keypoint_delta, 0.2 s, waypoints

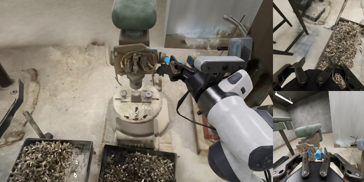R 136 407 473, -26 17 95, 96 19 23, 55. L -628 886 85, -17 89 42, 91 -2 42, 88. Camera 1259, 0 76 65, 100 0 0

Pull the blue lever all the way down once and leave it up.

R516504456493503497501504501
